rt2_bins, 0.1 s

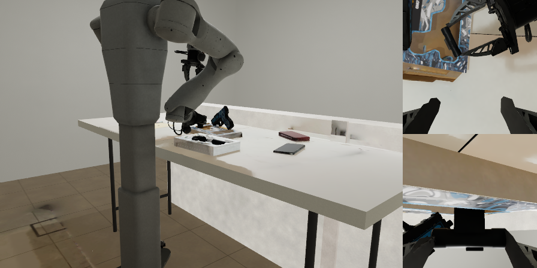R 431 129 57, 89 32 -33, -34 94 0, 63. L 458 204 251, -22 -13 -97, -97 11 21, 57. Camera -651 -938 282, 71 69 -18, 70 -72 0

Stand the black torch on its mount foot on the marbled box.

0 127 128 128 128 128 128 168 128 128 128 128 128 128 74
